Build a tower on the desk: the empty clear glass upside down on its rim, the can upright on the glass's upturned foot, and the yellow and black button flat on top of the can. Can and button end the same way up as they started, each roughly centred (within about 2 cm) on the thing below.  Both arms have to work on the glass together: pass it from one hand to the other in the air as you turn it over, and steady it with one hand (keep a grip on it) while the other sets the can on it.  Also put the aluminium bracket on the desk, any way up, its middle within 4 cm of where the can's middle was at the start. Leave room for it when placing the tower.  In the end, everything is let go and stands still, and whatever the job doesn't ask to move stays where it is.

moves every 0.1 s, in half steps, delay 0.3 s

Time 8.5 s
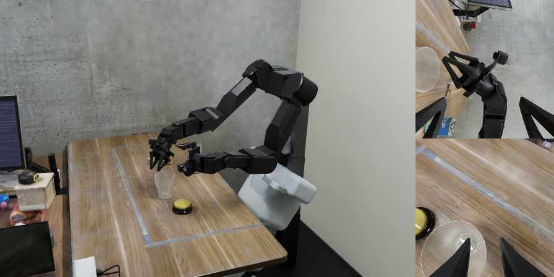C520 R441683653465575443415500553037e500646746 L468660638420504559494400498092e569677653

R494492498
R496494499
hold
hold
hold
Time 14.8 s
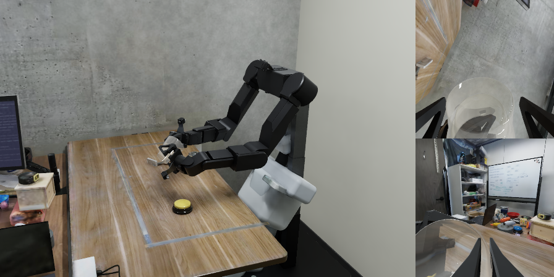C520 R452656675444478420418499558011e518672780 L450668663426493566473413460092e558672657

L499506502498500499460
L501502498498500499460e505498487
R500502500500500500525 L500502500498500499460e506498485
R503502499500498500525 L503502497498500499460
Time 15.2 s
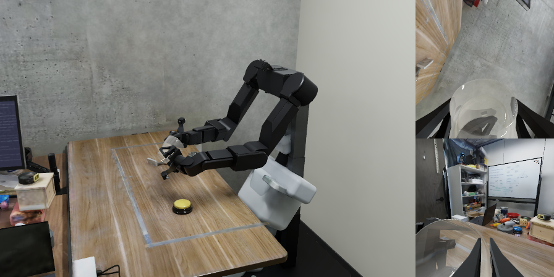C520 R452656675444478420418499558010e518672780 L450668663426493566472413460070e558672657

R513494511501498498521 L503502492
R522488527 L504500489497498501490
R544482555505500498500 L505506493486498510490
R552490579510498495500 L506512496475496516490
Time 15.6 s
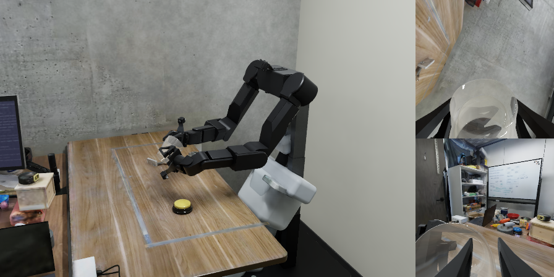C520 R453655675444478420418499557032e518672782 L449669665426494567471413460070e558671656

R559510601519494490500 L508524503461496524490
R561532606531490486500 L510530508450496531490
R562552610538488484500 L512542509447496529490
R561562612540486483500 L512544509447494529490
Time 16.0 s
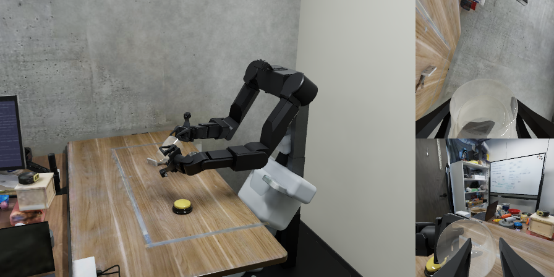C520 R462653685445485417417500555034e522674793 L448668663425494566483405473070e559672655

R559564611541486481540 L510540508446494531490
R557566612543488482540e535448613 L512538509448496532490
R557566611543486482540e533444602 L511540506448496532490
R558568609542486479527 L509540503448494532490
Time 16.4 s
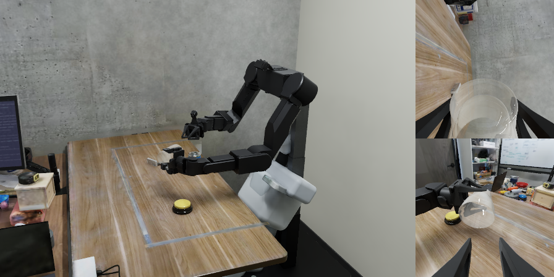C520 R474665706454516412411498546041e529669817 L450673665423501563509401513070e563673653

R539566580536490483515 L509540503448494530490
R523562549528494489505 L511540504448494530490
R507548509514498492500 L511536504448494532490
R501544492508498495500 L514534503450496533490
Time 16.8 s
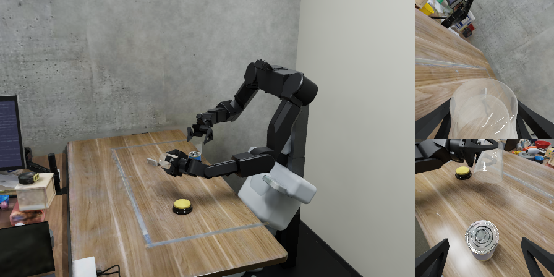C520 R486678727468547418407499536092e534658836 L451678667419505558533421552070e565673649

R491532495506502496500 L513530505450496533490
R491518497 L511528504447496534490
R487506501 L512516509454498532490
R489506502 L510508512462500527490
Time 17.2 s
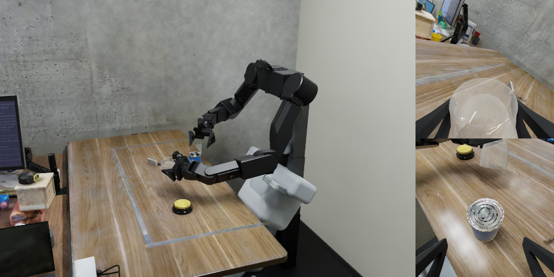C520 R489685729473556422406500533094e534656838 L452685667415507552545459580070e568672645

R487506501 L507498511478500520490
R489506502 L505494508492502510490
R489502500 L504494506498500506490
R496500499 L504492501
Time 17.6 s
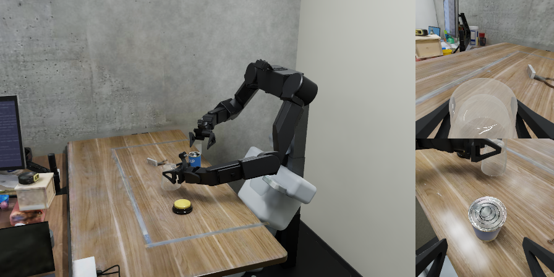C520 R489686729473556422406501533094e534656837 L453691668412506547547496588070e570671642

R498500499 L503492503
L504492501
L504494501
L504496501
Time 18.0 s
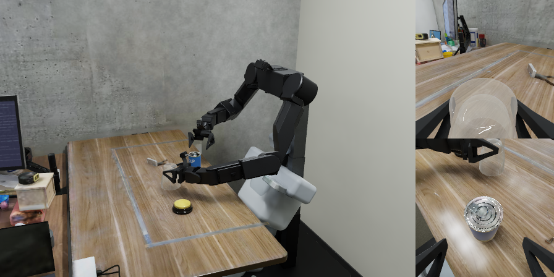C520 R488686729472557423406500534094e533657837 L453691669412506547547499588070e570671642

hold
hold
hold
hold
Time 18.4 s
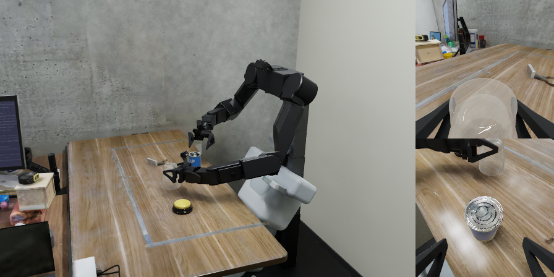C520 R488687729472557423406500534094e533657837 L454690669412505547547499588070e570671641

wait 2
R495508490 L500506500
R492516480 L498512499501500498490
R486532457 L496524499
R483544443 L497538497500500494490
R482544440 L500540500501500492490
R484540451500500500500 L496526500
